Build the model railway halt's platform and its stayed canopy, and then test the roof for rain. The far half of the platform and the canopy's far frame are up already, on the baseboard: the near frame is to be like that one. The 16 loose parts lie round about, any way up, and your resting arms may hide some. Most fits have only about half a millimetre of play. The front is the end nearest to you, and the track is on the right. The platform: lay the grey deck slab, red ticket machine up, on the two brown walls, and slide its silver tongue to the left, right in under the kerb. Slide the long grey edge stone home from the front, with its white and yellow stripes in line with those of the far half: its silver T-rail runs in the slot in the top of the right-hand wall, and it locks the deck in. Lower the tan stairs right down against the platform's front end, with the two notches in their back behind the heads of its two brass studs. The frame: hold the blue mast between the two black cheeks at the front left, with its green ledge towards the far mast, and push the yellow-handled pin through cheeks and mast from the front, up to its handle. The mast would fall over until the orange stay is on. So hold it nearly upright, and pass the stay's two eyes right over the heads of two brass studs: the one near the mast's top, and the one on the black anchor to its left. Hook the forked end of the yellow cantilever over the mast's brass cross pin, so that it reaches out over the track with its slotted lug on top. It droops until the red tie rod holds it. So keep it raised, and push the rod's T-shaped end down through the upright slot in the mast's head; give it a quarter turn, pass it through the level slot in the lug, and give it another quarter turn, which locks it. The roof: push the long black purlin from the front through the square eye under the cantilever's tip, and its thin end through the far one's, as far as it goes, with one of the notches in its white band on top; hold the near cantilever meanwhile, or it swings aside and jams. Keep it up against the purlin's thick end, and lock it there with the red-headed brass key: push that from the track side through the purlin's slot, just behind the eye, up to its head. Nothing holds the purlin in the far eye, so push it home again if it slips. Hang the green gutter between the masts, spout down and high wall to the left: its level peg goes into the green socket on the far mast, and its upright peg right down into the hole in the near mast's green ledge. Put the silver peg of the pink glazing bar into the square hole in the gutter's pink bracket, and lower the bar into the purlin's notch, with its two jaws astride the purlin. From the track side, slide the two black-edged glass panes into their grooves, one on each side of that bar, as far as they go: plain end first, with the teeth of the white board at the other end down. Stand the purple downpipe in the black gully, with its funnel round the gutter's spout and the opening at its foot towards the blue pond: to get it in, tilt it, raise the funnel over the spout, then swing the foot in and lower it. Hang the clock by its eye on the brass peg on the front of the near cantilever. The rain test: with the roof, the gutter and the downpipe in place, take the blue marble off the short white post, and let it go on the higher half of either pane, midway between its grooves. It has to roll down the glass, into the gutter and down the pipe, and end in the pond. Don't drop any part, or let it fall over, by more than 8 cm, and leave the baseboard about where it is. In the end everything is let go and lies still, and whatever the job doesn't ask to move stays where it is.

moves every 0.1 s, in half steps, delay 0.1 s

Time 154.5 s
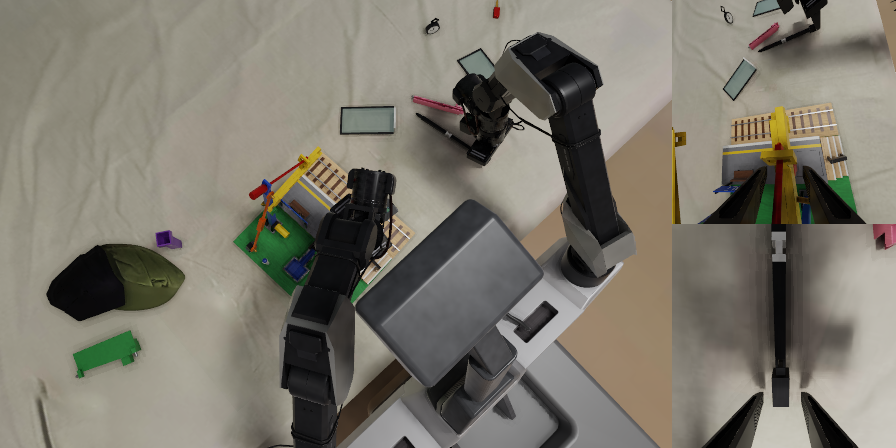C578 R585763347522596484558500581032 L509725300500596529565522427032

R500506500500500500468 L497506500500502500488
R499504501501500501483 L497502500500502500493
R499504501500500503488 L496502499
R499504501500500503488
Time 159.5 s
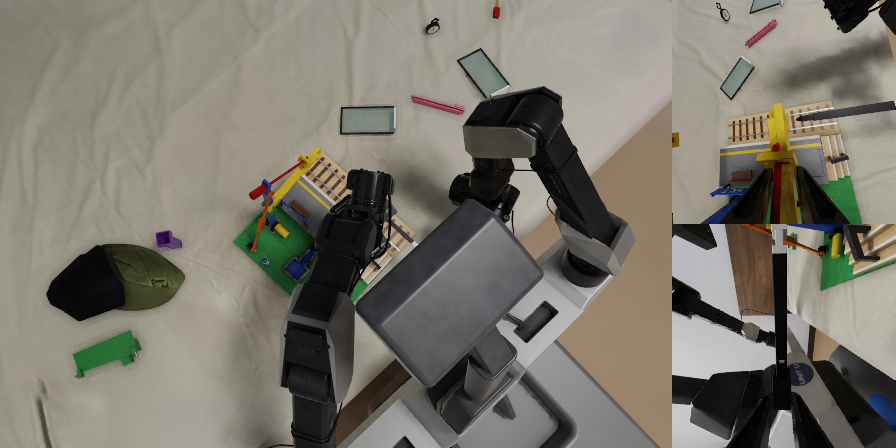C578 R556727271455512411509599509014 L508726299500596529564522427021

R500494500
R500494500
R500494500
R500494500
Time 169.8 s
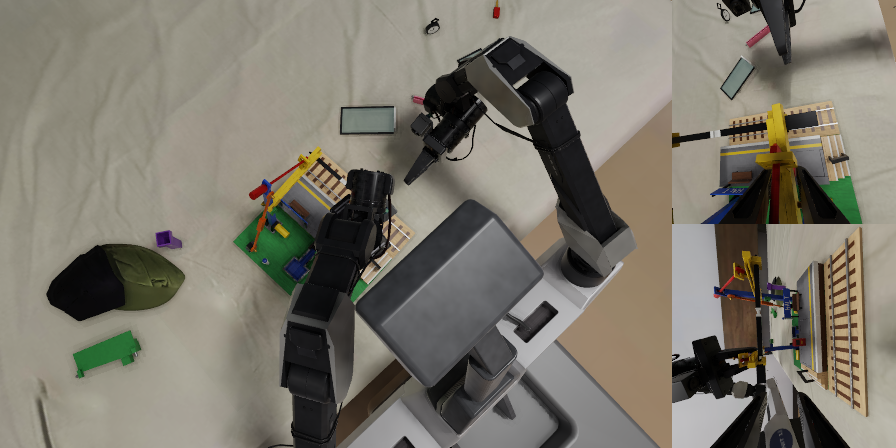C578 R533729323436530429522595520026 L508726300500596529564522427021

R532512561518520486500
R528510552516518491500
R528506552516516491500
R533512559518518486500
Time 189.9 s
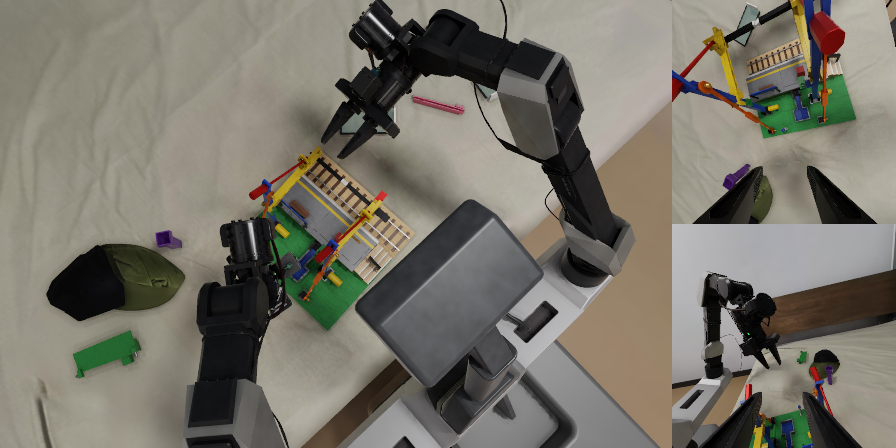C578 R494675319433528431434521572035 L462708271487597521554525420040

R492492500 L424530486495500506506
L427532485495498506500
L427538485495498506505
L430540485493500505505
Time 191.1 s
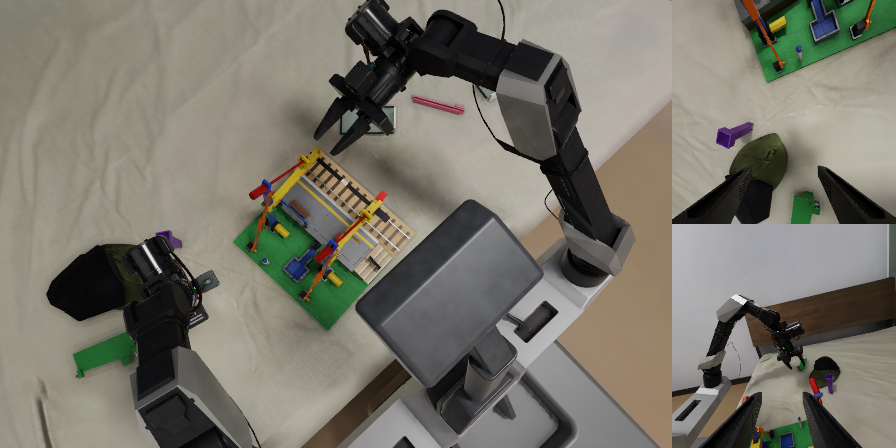C578 R492674319433527431434521572035 L423729265476596512547522415060

L434548481493500505506
L435548479492500503500
L436546475493500502500
L436546472493500505500
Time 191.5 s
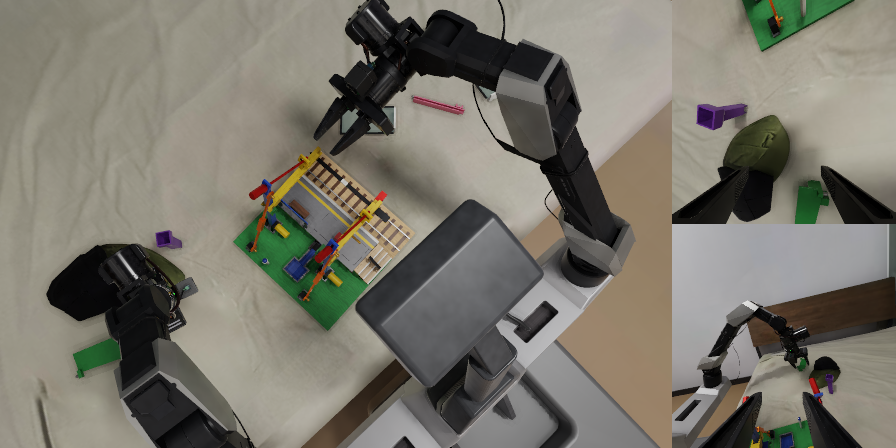C578 R492674319433527431434521572035 L412736262473596508545520413065

L436546469493500505500
L439542466492502503500
L438540461492500503500
L438540461493500505500
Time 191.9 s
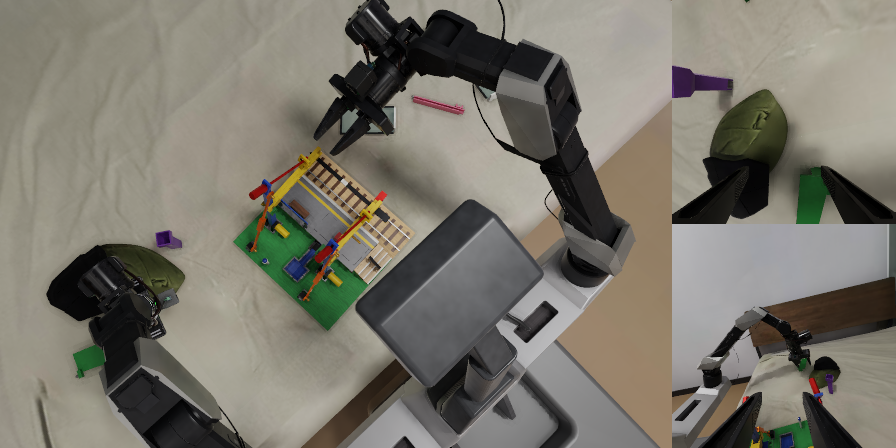C578 R492674319433527431434521572035 L399744256470595504543517411065

L442536453492500503500
L444532449492500503500
L446526449492500503500
L464518465
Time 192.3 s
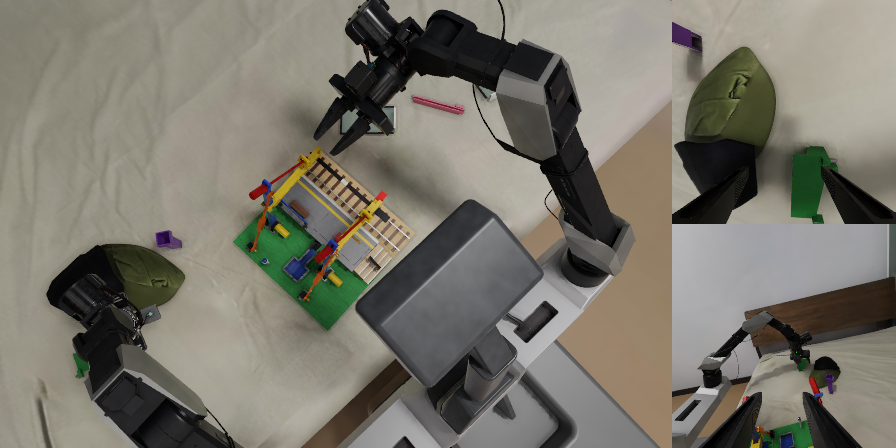C578 R492674319433527431434521572035 L389750247468595499541513410065

L474512469496500502500
L476508470
L477506469499500501500
L481506470496500502500
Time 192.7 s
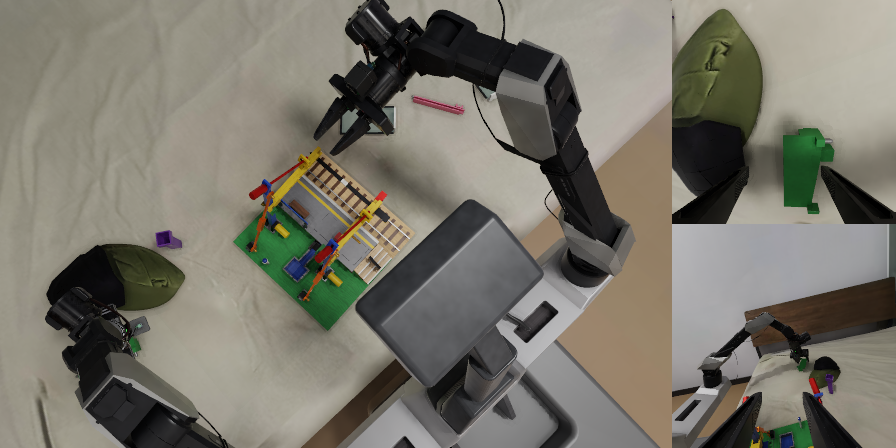C578 R492674319433527431434521572035 L384751242466594498540512409065

L486506477
L488506484
L488506484
L489504482497500500500
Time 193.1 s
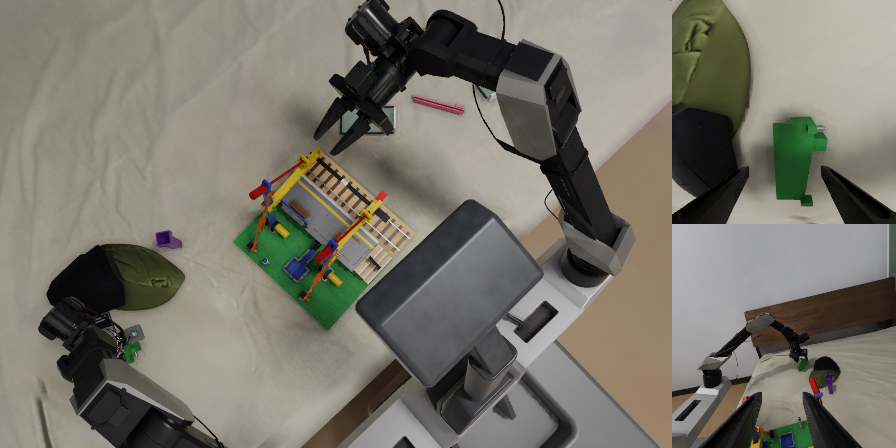C578 R492674319433527431434521572035 L382752239466594497539511409065

L489504482
L489504485
L494504489
L497502495
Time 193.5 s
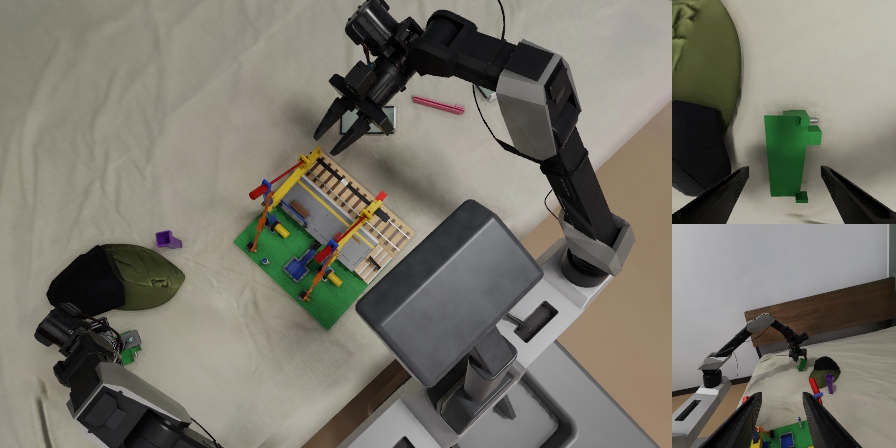C578 R492674319433527431434521572035 L381752237466594496539510409065

hold
hold
L491518498
L486530498
L486536495
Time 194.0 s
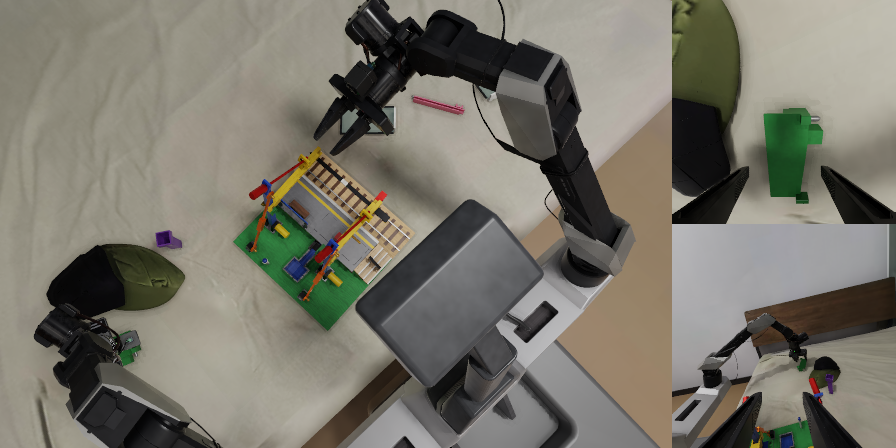C578 R492674319433527431434521572035 L379755237466594496539510409065

L488532495
L490526496
L491522498
L494516497
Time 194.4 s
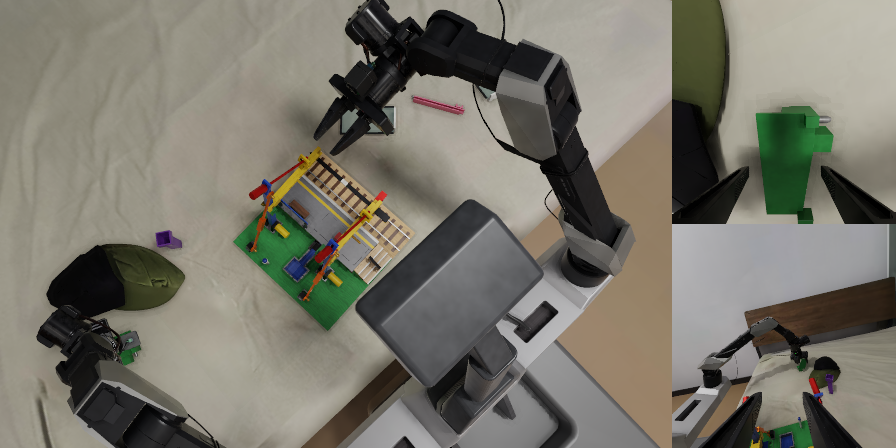C578 R492674319433527431434521572035 L378760236466594496539510409065

L494514497
L493514499
L491514498
L494514497
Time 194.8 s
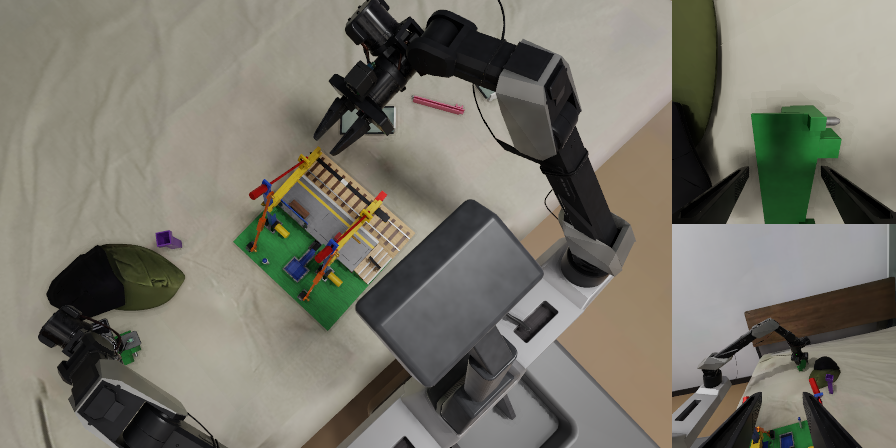C578 R492674319433527431434521572035 L377762236466594496539510409065

L496508496499500501460
L497504497499500501460
L499500499499500501460
L497500500500500500460
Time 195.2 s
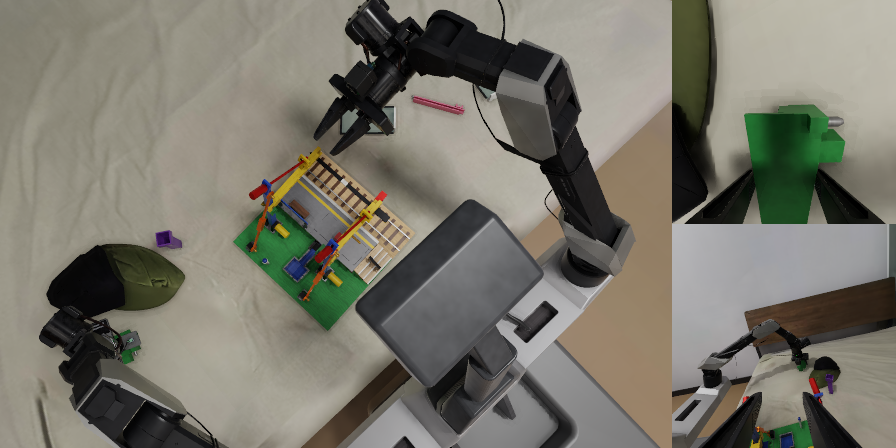C578 R492674319433527431434521572035 L376763236466594496539510409046

L497500500500500500460
L499500499499500501460
hold
hold
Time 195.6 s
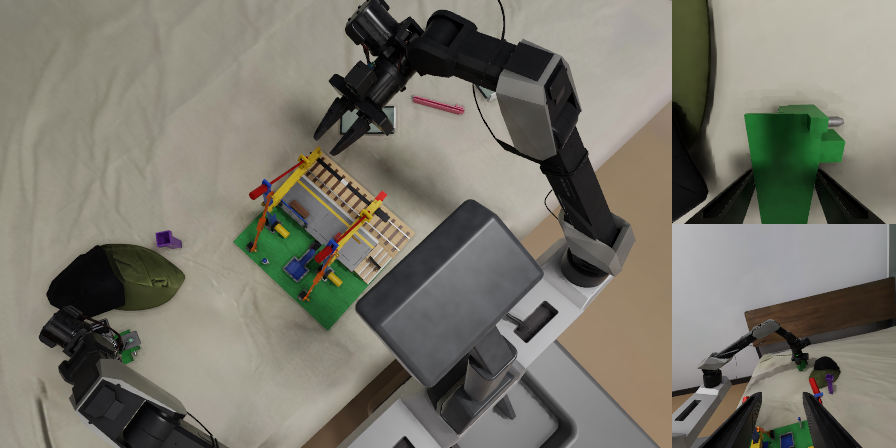C578 R492674319433527431434521572035 L376763236466594496539510409046

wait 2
R486504485 L503470503501500499490
R473510470 L506440505
R476508470 L502438507504502501490
R491502484 L514440523511506502490
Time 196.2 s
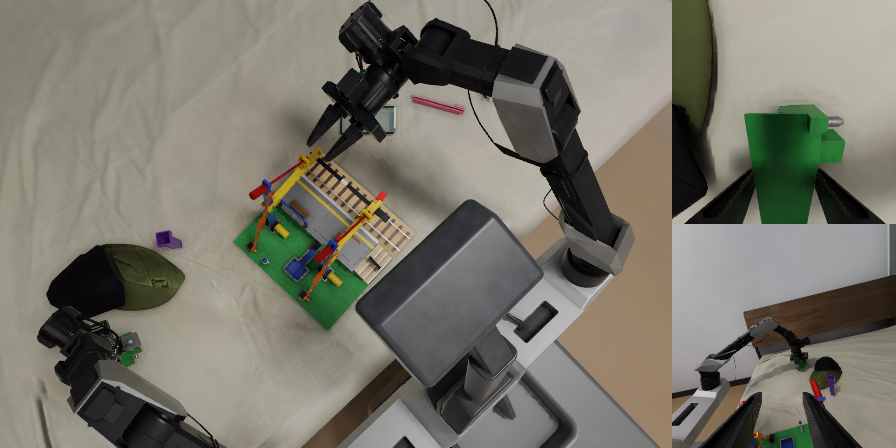C578 R489676315433527430434523572035 L378757236467594495539509408046

R497496497 L537446531515510498490
L551448536517512493490
R500498503 L551442545520514496490
L549440544520516496490
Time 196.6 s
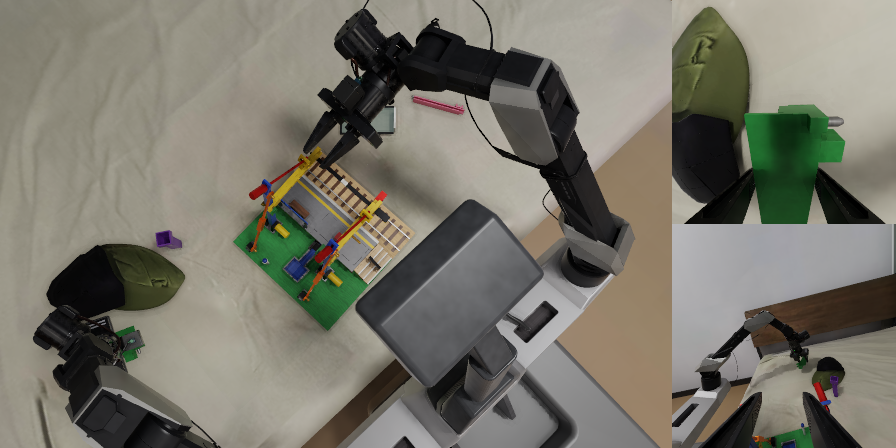C578 R488676314433526430434522571035 L386749241471595507533517407046

R500496503 L550442540518514495490
R500496503 L549442541520514496490
L552444544520514496490
L552446541518514495490
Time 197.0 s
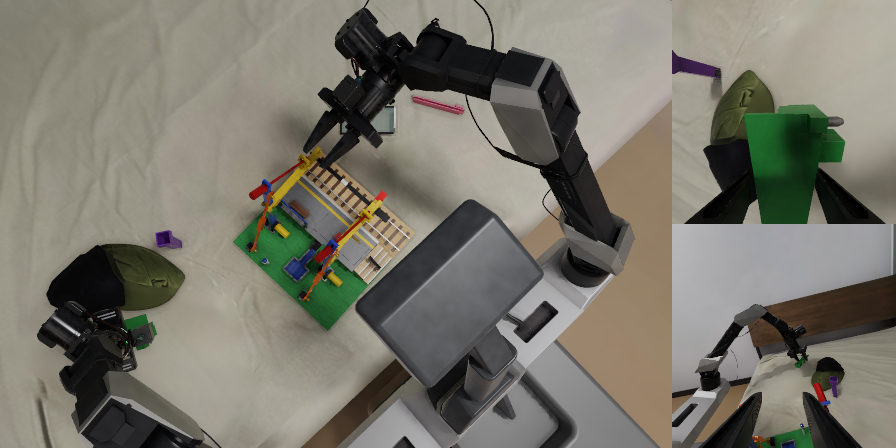C578 R488676314433526430434522572035 L395740248476595521526527407046

L552446541518514495490
L553448540520514496490
L555448541520514496490
L556448540518514495490
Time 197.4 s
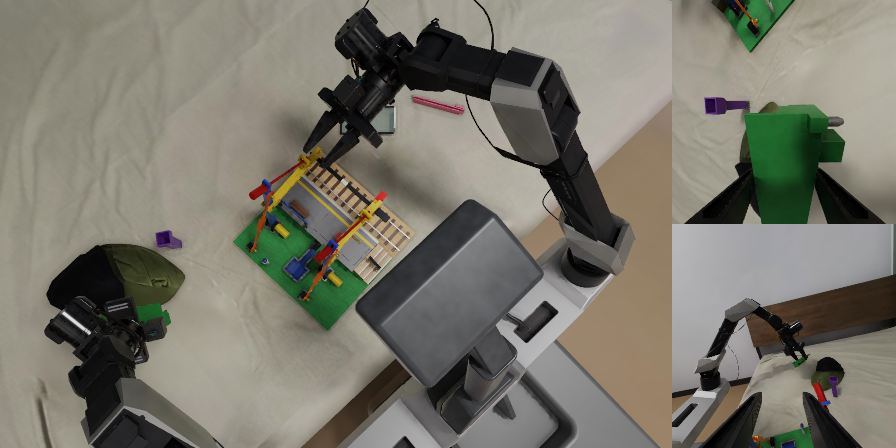C578 R488676314433526430434522572035 L405731255482592534519537409046

L556448542519514493490
L556450542521514495490
L556450540521514495490
L559450539519514493490
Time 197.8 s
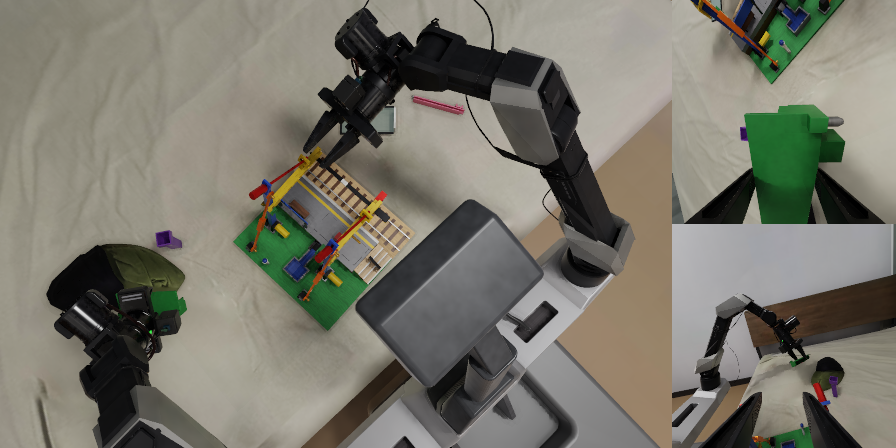C578 R488676314433526430434522572035 L414724262489589545513546412046

L557452541519514493490
L557452541519514493490
L559454539519514493490
L557454541519514493490
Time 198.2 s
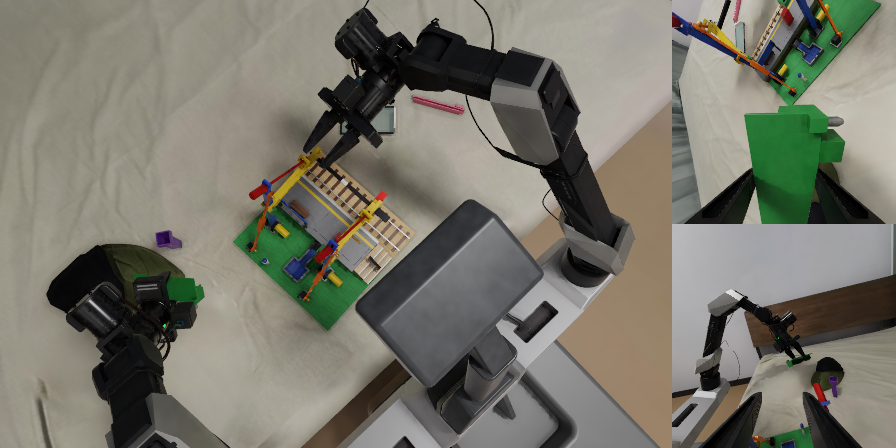C578 R488676314433526430434521572035 L426715270498582557507557418046

L560454541519516493490
L560454541521516495490
L562456539519514493490
L562456539521516492490
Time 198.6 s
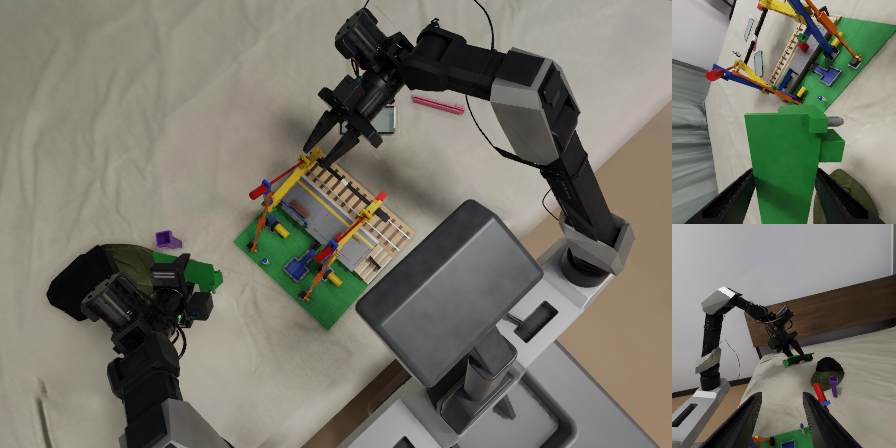C578 R488676314433526430434521572035 L435708276506575566502566425046

L563456541521516492490
L562458539519516493490
L564458539519516493490
L564458539521516492490
